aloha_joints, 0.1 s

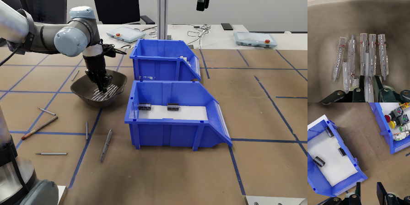R joints 103 -85 80 -86 -90 -47, 492 -126 382, 1 0 -100, 86 -50 1, 28. L joints -89 -111 -114 -45 90 28, 532 246 40, 0 0 -100, -46 -89 0, 18. Camera -68 -18 508, 74 5 -67, 5 -100 -2
[-1.561, -1.936, -1.987, -0.787, 1.570, 0.481, 0.20, 1.797, -1.481, 1.388, -1.495, -1.569, -0.813, 0.31]

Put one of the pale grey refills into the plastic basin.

[-1.562, -1.925, -1.982, -0.804, 1.570, 0.481, 0.38, 1.797, -1.481, 1.388, -1.495, -1.569, -0.813, 0.32]
